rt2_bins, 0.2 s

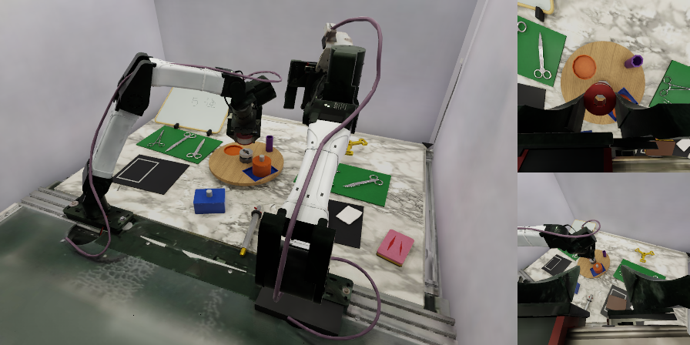R 240 -209 367, 84 53 -7, 52 -84 -13, 88. L 393 19 118, 61 20 -76, 29 -96 -2, 55. Camera -473 -370 673, 75 29 -59, 37 -93 0

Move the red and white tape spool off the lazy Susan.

0 128 125 113 116 133 138 0 123 132 145 125 125 128 212
